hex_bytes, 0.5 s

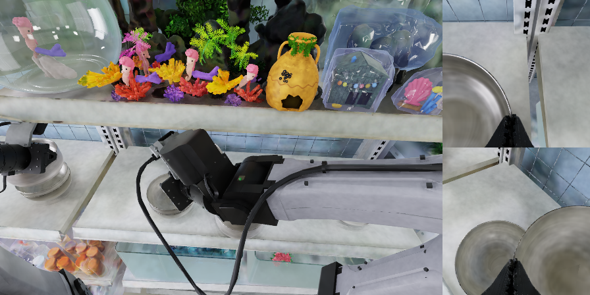R -90 380 321, -49 55 67, 71 -19 68, 2. L -423 413 401, 6 68 73, 100 0 -8, 4. Camera 555, 1 68 73, 100 -2 0

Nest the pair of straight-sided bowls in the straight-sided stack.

86D5EB98A8B57268FCFFF800800800800800800FFF
